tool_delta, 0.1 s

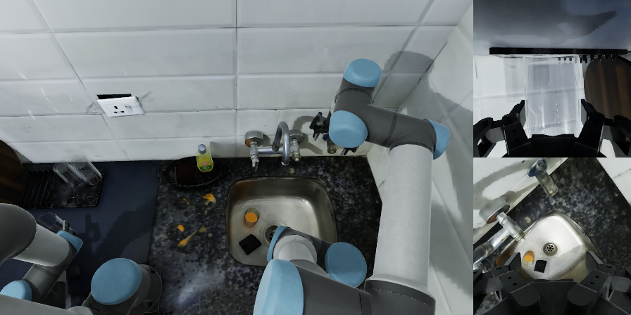R 284 731 488, 2 100 1, 79 -1 -61, 85. L -613 949 298, -32 9 94, -95 0 -32, 63. Camera 1042, 0 86 52, 100 0 0

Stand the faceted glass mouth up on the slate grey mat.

L507500500500500500483
